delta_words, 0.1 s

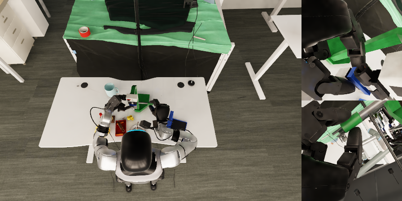R 2 876 489, -47 39 79, 7 -87 48, 16, tips 4 72 129, 2 96 125, -44 44 62. L -118 907 501, 90 43 -8, -9 0 -100, 17, tips 17 -69 128, 17 -90 131, -33 -36 59. Camera 1157, 0 86 50, 100 0 0

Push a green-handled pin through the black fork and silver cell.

R left 7 down 1 away 1 tipaway 0 close 16t500500500 L right 0 tipaway 0 close 17t500500500i500500500
